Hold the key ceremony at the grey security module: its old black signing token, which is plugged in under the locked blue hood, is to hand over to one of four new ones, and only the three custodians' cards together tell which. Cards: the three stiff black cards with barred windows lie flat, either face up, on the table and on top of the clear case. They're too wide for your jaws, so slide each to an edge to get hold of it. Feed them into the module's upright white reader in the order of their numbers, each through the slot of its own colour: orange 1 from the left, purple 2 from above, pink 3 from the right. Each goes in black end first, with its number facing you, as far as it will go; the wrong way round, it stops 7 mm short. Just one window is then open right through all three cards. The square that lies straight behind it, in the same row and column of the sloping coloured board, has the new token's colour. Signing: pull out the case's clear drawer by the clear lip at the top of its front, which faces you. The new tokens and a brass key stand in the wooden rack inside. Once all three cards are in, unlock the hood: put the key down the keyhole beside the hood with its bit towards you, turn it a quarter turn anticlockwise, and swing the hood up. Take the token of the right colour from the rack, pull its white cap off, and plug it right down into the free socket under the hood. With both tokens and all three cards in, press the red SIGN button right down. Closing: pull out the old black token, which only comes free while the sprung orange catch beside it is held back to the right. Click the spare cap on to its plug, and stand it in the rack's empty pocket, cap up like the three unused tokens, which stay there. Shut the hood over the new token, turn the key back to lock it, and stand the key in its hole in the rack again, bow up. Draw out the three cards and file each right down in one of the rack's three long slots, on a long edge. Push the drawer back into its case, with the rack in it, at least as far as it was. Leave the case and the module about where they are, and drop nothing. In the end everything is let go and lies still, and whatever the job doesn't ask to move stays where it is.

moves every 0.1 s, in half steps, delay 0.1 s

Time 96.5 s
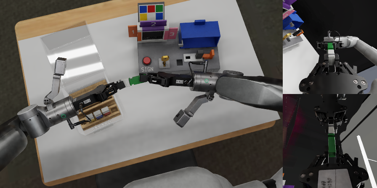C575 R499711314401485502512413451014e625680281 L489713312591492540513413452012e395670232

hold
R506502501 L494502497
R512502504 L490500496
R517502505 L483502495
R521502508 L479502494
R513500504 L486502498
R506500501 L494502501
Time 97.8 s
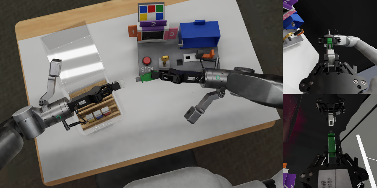C575 R509713317401489501509414450014e628677278 L486713311591491540513413452013e394670230

R528508539518498475490 L519508505497492506490
R530508541521496471490 L541514511495486507490
R535512548531492459490 L563516510493484507490
R536516551539486450490 L577524513491484507490
R536510553543478446490 L585524510491486507490
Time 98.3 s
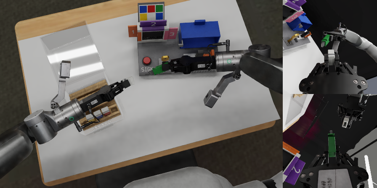C575 R517719327403524495486429431014e630671278 L496717315586500552525413458013e396672233

R533510546544474444490 L585526510491486507490e522540536
R526508539545470447490 L584528510491486505490e526548539
R523510532543466448490 L584528508491486503490
R525514531541462450490e467488541 L584532508491486505490
R530518529541462448490e465484541 L584532506491486505490
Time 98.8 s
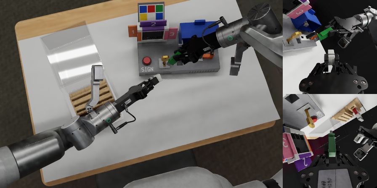C575 R527726336432572489484471406014e625665285 L515725319577510563537412469013e403681244

R535522534538464452490 L582536505491486505490
R542526537534462451490 L585538504493484505490e565562545
R539532535525474462490 L572538504495484505490e565560537
R530530529517484472490 L565536501493486503490
R518536513509492485490e486474512 L546528502495490503490
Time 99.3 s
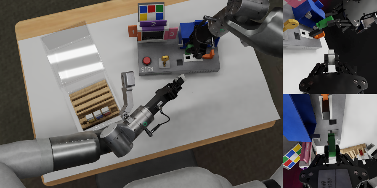C575 R538733345466594498504500400014e618660293 L533735321566518573546413480013e416692255

R504536503e489476508 L539522498495492503490
R504536499 L518514499498494502490
R502536498 L511504496
R498524498 L500504500
R499512496e495492503
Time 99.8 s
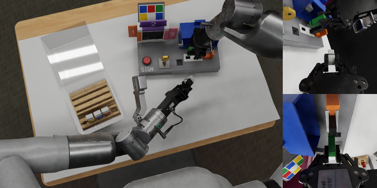C575 R539741345468595499505501400014e616658294 L538737321563520575547414483013e423696259

Re496488501
hold
hold
hold
hold
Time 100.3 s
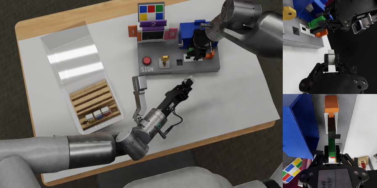C575 R538741345468595499505501400014e615657295 L538737321563520575547413484013e423696259

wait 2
R498504498499498504490
R498508498499498506490
R504508499
R506504501e500492498
R504502503e500490500
R504500503
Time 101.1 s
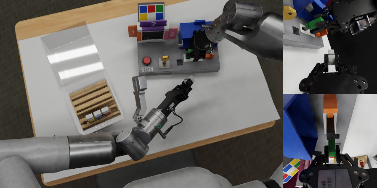C575 R538743345465594498506500400014e616657294 L538737321563520575547413484013e423696259

hold
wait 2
R500506502
R500512502
R500518500
R502520498
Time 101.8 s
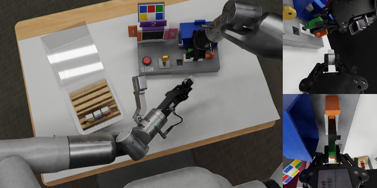C575 R538744345465594499506501400014e615656295 L538737321563520575547413484013e423696259

R502520498e493486505
R500518500e491482507
R502508500
hold
hold
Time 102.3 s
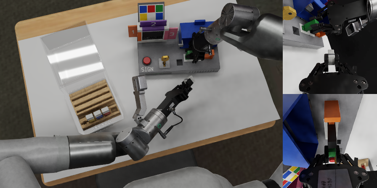C575 R538747345465594498506501400014e614655296 L538737321563520575547413484013e423696259

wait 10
R502502500500502500514
R502502500500502500508
R502502498500500500506
hold
hold
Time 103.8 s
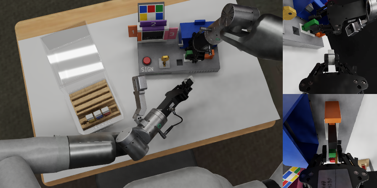C575 R538747345465594499505501400022e614654295 L538737321563520575547413484013e423696259

hold
R500488498
R502476498
R494454497
R485438491500498498500
R451434476501496494500e476458510
R425440465501494492500e458456521
